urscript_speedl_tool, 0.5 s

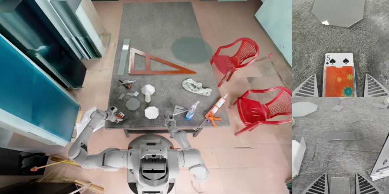R 192 1386 668, -3 65 76, 100 0 4, 46. L -294 1376 658, 31 88 36, 77 -1 -64, 81. Camera 1407, -1 84 54, 100 2 0

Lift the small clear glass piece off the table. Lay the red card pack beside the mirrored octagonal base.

speedl(in_tool([0.000, 0.003, 0.004, 0.00, 0.00, 0.00]), a=5) # right
rq_move(248) # right
speedl(in_tool([-0.009, -0.001, 0.018, 0.01, 0.00, -0.01]), a=5) # left
rq_move(167) # left
